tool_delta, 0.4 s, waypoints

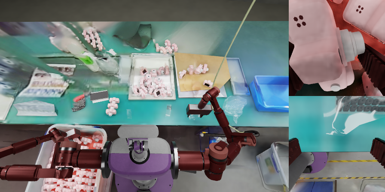R 371 1205 481, -1 100 -1, 100 1 -3, 92. L -594 1342 341, 11 99 8, -92 13 -36, 54. Camera 1284, -2 88 48, 100 2 0

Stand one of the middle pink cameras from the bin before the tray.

R501501498500500500500 L494462341488526469493
